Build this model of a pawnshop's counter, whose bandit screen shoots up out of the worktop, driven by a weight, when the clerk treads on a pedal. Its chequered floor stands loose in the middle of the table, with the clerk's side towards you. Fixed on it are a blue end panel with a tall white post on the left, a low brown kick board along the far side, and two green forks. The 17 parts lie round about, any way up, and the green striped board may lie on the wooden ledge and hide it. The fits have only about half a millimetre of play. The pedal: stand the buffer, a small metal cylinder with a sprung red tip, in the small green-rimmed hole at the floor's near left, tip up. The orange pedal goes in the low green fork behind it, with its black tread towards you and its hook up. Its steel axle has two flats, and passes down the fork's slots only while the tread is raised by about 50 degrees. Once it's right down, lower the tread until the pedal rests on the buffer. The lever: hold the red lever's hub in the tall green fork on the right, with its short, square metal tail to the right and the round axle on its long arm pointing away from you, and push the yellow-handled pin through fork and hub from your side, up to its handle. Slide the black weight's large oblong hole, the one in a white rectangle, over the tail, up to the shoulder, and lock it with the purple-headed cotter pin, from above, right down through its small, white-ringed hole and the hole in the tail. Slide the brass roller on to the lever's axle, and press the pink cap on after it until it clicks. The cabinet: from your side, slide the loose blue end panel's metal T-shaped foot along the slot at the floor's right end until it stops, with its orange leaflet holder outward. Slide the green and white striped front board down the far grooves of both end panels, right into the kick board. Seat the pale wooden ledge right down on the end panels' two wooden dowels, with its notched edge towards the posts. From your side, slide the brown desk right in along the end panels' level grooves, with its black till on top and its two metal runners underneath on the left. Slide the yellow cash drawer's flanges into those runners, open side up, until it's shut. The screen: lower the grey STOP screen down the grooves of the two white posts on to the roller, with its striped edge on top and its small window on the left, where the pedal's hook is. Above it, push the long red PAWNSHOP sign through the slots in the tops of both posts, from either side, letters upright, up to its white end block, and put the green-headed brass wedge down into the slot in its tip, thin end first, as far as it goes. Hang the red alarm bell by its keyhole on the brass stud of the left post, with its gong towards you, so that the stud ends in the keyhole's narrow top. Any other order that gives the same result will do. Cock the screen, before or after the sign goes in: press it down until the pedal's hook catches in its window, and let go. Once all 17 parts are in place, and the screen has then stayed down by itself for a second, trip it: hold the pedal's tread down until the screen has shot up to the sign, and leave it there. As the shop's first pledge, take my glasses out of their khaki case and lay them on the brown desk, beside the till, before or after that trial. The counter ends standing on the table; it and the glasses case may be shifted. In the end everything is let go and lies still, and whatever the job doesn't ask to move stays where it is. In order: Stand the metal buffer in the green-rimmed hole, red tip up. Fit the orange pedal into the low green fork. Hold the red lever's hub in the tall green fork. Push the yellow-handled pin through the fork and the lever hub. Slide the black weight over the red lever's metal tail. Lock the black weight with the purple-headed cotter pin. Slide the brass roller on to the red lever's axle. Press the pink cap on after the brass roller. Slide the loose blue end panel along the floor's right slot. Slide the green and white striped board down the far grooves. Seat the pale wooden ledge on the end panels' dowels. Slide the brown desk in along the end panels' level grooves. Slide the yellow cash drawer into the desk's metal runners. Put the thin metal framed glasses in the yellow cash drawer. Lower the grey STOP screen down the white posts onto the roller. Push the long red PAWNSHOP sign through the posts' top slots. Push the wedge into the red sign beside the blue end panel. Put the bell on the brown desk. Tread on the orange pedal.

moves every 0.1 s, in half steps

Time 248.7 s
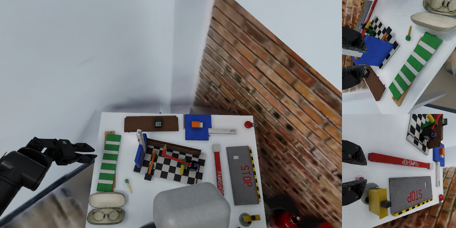C566 R578802248491564576600504507028e640712225 L428760320556580520449514585024e380681228

R514516477504500496500
R511512481e494508478
R507510485504498498500e496504476
R511508485
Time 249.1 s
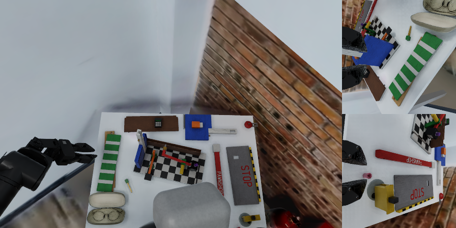C566 R581804244492562578600502508028e639714222 L428760320556580520449514585024e380681228

R507510491
R506510496502500500500
R504510498
R506510496502500498500e495504480
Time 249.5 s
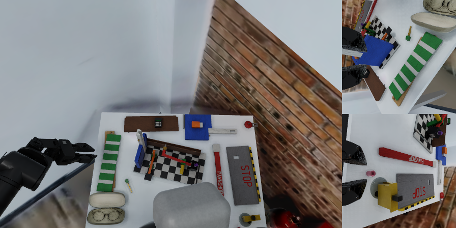C566 R582807243493561579600501509028e638716220 L428760320556580520449514585024e380681228

R504506498e499498480
R504502496
hold
hold
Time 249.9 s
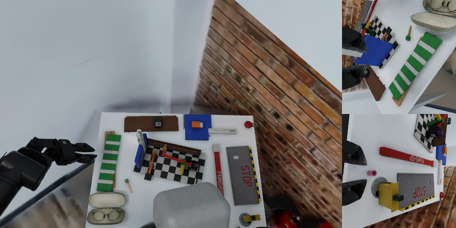C566 R582807242493561579600500508028e637716218 L428760320556580520449514585024e380681228

hold
R503508510500494500500
R503516518500490500500
R505512518502494500500
R501510514502496500500
